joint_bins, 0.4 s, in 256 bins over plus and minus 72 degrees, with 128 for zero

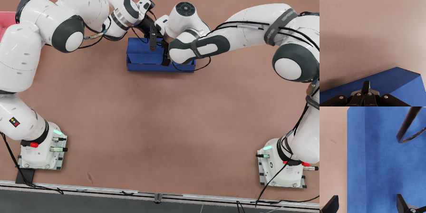R joints 44 28 8 -110 0 150 -41, 409 19 119, 9 20 -97, 99 5 11, 89. L joints -40 44 4 -96 -72 142 19, 559 30 61, -1 -67 -74, 6 -74 67, 0. Camera -302 3 1166, 39 1 -92, 7 -100 2

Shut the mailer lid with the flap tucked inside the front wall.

128 128 128 128 128 128 128 255 128 128 128 128 128 128 128 0
